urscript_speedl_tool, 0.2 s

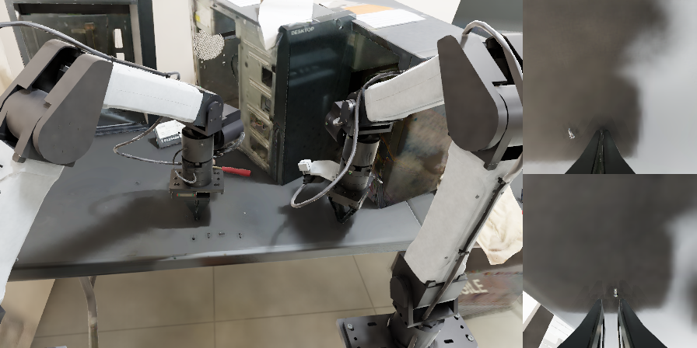R 204 521 544, 1 100 -2, 53 1 85, 14. L -96 540 548, -4 100 -5, 99 5 12, 2. Camera 553, 4 62 79, 100 -7 0

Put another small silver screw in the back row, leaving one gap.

speedl(in_tool([-0.001, 0.000, -0.003, 0.00, 0.00, 0.01]), a=5) # right
rq_move(220) # right
speedl(in_tool([-0.002, 0.000, -0.001, 0.02, 0.00, 0.00]), a=5) # left
rq_move(255) # left
